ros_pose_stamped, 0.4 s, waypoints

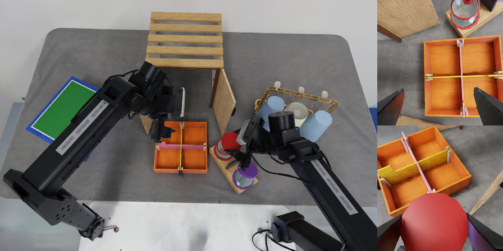R 257 -136 145, 29 65 -70, 90 -44 -4, 66. L 303 48 218, 16 -44 -88, -98 2 -18, 74. Camera 1 1 855, 40 0 -92, 2 -100 1
right_pose: {position: {x: 0.2573, y: -0.1357, z: 0.1452}, orientation: {x: -0.788, y: -0.480, z: -0.319, w: 0.217}}
right_gripper: {position: 0.0657}
left_pose: {position: {x: 0.3029, y: 0.0484, z: 0.2177}, orientation: {x: 0.665, y: -0.706, z: 0.221, w: 0.098}}
left_gripper: {position: 0.0740}

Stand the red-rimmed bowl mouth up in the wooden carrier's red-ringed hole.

right_pose: {position: {x: 0.2659, y: -0.1291, z: 0.1181}, orientation: {x: -0.792, y: -0.471, z: -0.325, w: 0.211}}
right_gripper: {position: 0.0398}
left_pose: {position: {x: 0.3121, y: 0.1014, z: 0.2597}, orientation: {x: 0.646, y: -0.730, z: 0.219, w: 0.046}}
left_gripper: {position: 0.0699}
